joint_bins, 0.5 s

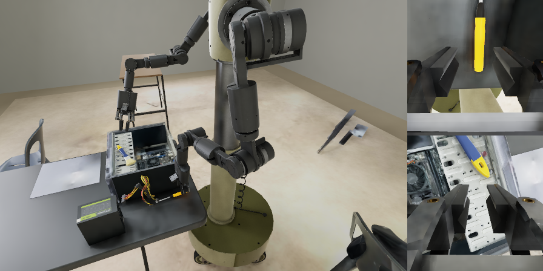R joints -52 94 74 -50 26 72 -81, 609 -87 258, 19 37 -91, 98 0 20, 19. L joints -79 -83 150 -89 5 66 -86, 293 177 69, 8 -18 -98, 42 -89 20, 39. Torso joints 412. Base. Camera 204 899 876, -2 -82 -56, -100 3 0

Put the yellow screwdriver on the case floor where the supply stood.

128 128 128 128 128 128 128 64 130 114 115 144 132 121 142 89 128 128 128 128
